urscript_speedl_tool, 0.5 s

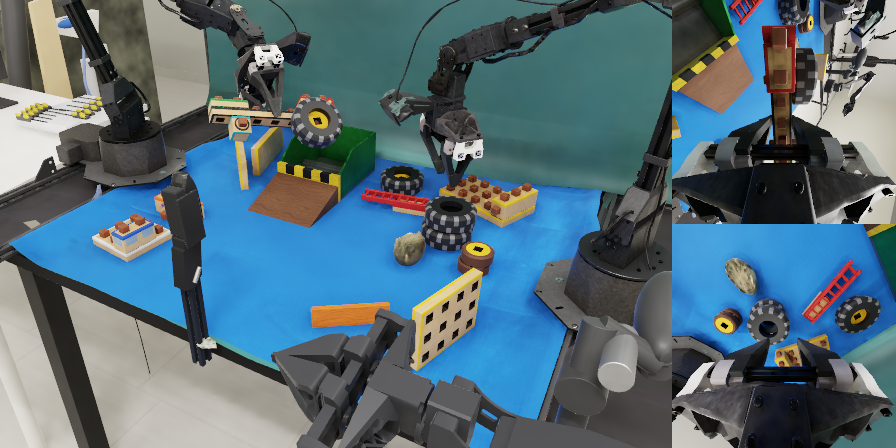R 190 435 906, 0 100 1, -26 -1 96, 43. L -108 354 973, 39 64 -66, 33 -77 -55, 31. Camera 546, 0 51 86, 100 0 0

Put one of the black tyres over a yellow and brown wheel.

speedl(in_tool([0.001, 0.000, 0.050, 0.00, 0.00, 0.01]), a=5) # right
rq_move(73) # right
speedl(in_tool([0.001, -0.002, -0.001, 0.00, 0.01, 0.00]), a=5) # left
rq_move(255) # left
